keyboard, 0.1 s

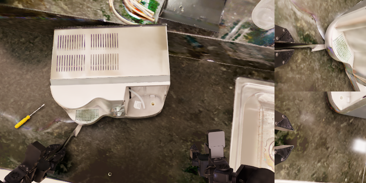R 220 1050 119, -4 88 47, 100 0 8, 33. L -286 1116 121, 35 78 52, 83 0 -56, 16. Camera 1138, 0 96 30, 100 0 0

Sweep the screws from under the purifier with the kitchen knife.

L> d6 r1 w1 x16
